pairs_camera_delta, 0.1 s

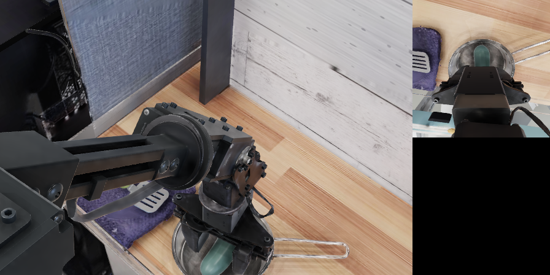R 14 107 551, 0 63 78, 87 38 -31, 37. Camera 528, 0 -61 -79

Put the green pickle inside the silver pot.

position x=+1 y=-30 z=-35 rotation rx=+1.1 ry=+0.7 rz=-0.6 grip=+1
